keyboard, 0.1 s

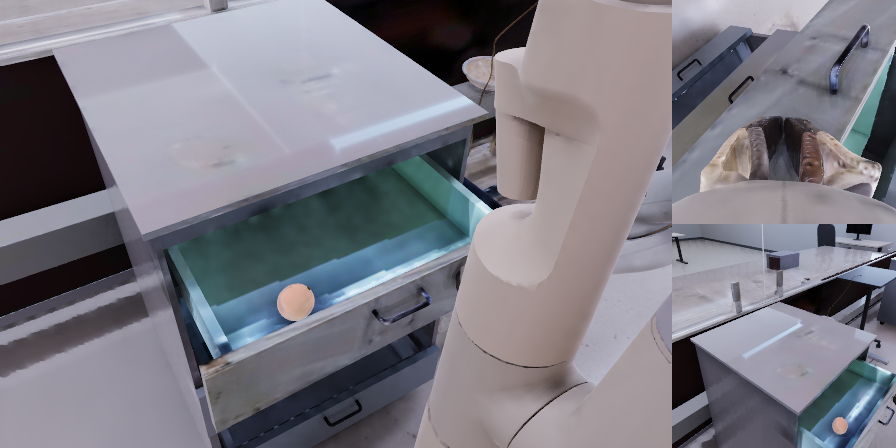R 195 665 588, -79 60 11, -61 -79 -7, 0. Camera 511, 0 68 74, 100 0 0

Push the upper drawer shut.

> a8 w14
